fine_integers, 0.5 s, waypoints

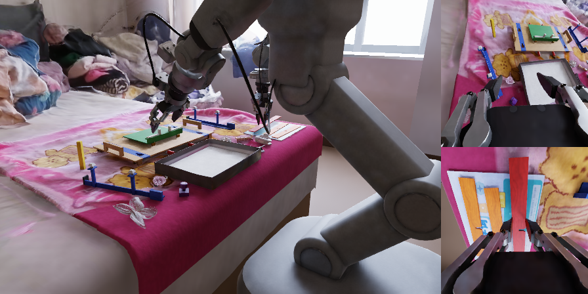R 368 -374 34, 0 0 -100, 99 11 0, 29. L 257 314 198, 63 -20 -75, -6 -98 21, 71. Camera -461 948 466, 59 -73 -33, -78 -63 0
36849,-37422,3397,-20984,-23350,57,2928,25705,31390,19776,27498,270,9907,7074

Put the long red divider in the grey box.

38729,-25916,10265,-19547,-26576,-5047,1540,34485,20018,17037,24037,-4346,12243,2213
